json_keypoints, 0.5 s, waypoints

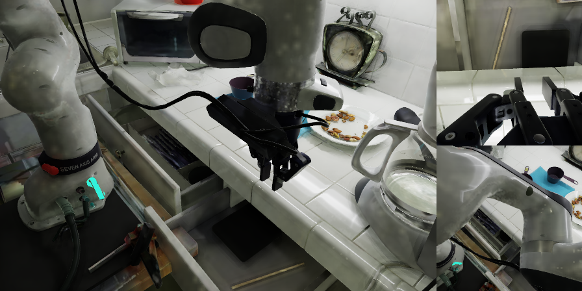R 231 -404 282, 2 -1 -100, 6 100 -1, 29. Camera -131 -672 691, 52 60 -60, 76 -65 1
{"arm": {"points": [229.0, -402.6, 402.3, 229.7, -428.0, 282.5, 232.5, -379.2, 282.2]}}

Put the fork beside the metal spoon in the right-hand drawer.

{"arm": {"points": [357.8, -298.1, 393.0, 363.3, -321.8, 272.9, 350.7, -273.9, 273.1]}}
